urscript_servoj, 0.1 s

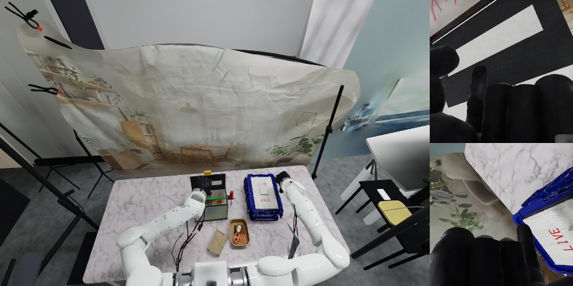R joints -59 -21 57 -87 -61 -17 26, 534 -488 243, -1 -20 -98, -100 8 0, 61, tips -36 -116 203, -23 -193 201, -30 -137 94, -13 -136 82, 2 -128 80. L joints 35 -59 -22 -109 62 39 -42, 523 -10 311, 20 -30 -93, 98 2 21, 26, tips -32 150 185, -22 174 181, -29 139 86, -18 136 76, 1 131 70. Camera -122 -17 1337, 70 -4 -71, -8 -100 -2
servoj([-1.0312, -0.3624, 1.0021, -1.5239, -1.0731, -0.2998, 0.4594]) # right
rq_move(85) # right
set_thumb([-0.036, -0.116, 0.203]) # right
set_index([-0.023, -0.193, 0.201]) # right
set_middle([-0.030, -0.137, 0.094]) # right
set_ring([-0.013, -0.136, 0.082]) # right
set_little([0.002, -0.128, 0.080]) # right
servoj([0.6145, -1.0286, -0.3895, -1.9087, 1.0861, 0.6851, -0.7369]) # left
rq_move(185) # left
set_thumb([-0.032, 0.150, 0.185]) # left
set_index([-0.022, 0.174, 0.181]) # left
set_middle([-0.029, 0.139, 0.086]) # left
set_ring([-0.018, 0.136, 0.076]) # left
set_little([0.001, 0.131, 0.070]) # left

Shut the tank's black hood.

rq_move(76) # right
set_index([-0.022, -0.193, 0.201]) # right
servoj([0.5854, -1.0322, -0.4232, -1.9054, 1.1473, 0.6690, -0.6871]) # left
rq_move(173) # left
set_index([-0.022, 0.173, 0.181]) # left
